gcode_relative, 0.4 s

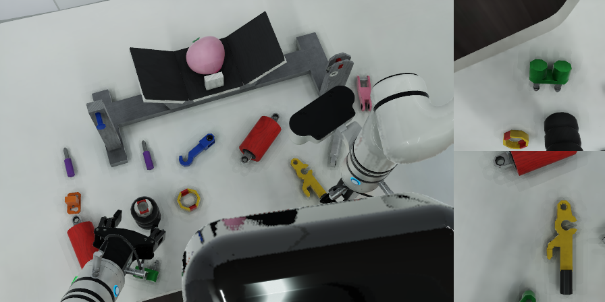R 222 -165 64, 1 1 -100, 38 -93 -1, 30. L 258 152 84, 63 -32 -70, 45 89 -1, 54. Camera 16 71 922, 36 -9 -93, -24 -97 0

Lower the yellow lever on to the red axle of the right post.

T1 G91 G1 X-5.0 Y-1.7 Z-4.7 A-0.4 B0.1 C-1.8 S28.7
T2 G91 G1 X-0.3 Y-0.5 Z-0.4 A0.0 B0.1 C0.1 S54.2
